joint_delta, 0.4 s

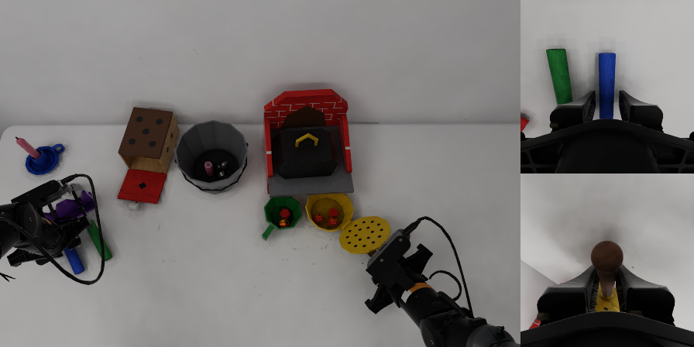R joints 12 99 -21 -2 -26 -38, 318 -231 34, 64 14 -75, -63 66 -41, 17. L joints 15 113 -60 1 34 -20, 351 385 26, 12 8 -99, -52 85 0, 31. Camera 143 -3 776, 44 0 -90, 0 -100 0

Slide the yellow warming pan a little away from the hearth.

R610446578759462412483 L500500500500500500501
